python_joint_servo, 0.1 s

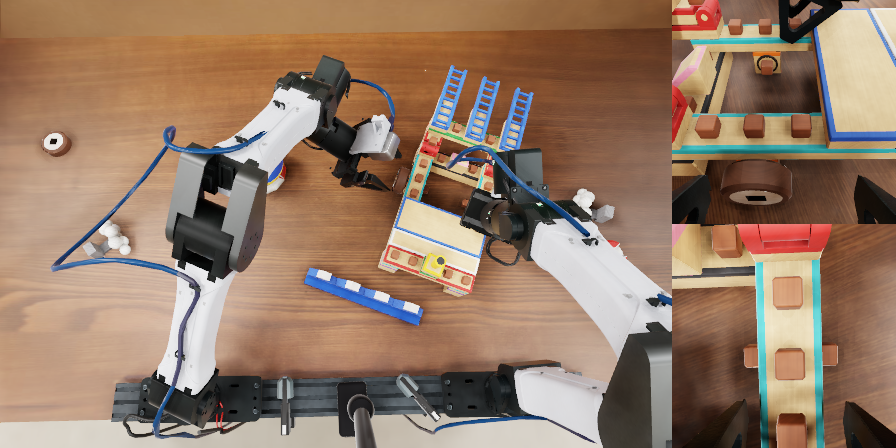R joints 4 84 42 -26 5 26, 305 -245 59, 38 -7 -92, -37 -93 -8, 48. L joints -24 140 111 -57 58 85, 379 -75 89, -30 -80 -52, -93 36 -1, 67. Camera 61 29 780, 30 -1 -95, -2 -100 0
right.servo_j([0.070, 1.467, 0.731, -0.448, 0.085, 0.447])
right.gripper.move(0.048)
left.servo_j([-0.418, 2.442, 1.941, -0.986, 1.010, 1.476])
left.gripper.move(0.067)

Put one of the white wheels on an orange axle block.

right.servo_j([0.072, 1.481, 0.725, -0.461, 0.089, 0.439])
left.servo_j([-0.414, 2.438, 1.939, -0.984, 1.007, 1.473])
left.gripper.move(0.068)
